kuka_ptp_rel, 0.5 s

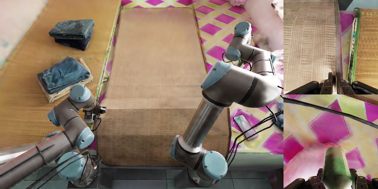R joints 59 -66 86 -132 -111 42, 643 -669 240, 12 -48 -87, 97 23 1, 54. L joints 43 -127 142 -112 -83 -45, 295 258 176, 18 0 -98, 2 100 1, 9. Camera -141 -6 1053, 54 1 -84, -1 -100 -1

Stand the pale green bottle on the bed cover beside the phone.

R: PTP_REL {A1 -9.15, A2 -8.82, A3 15.61, A4 -5.97, A5 -0.74, A6 2.01}
R: GRIP(13.6)
L: GRIP(0.1)
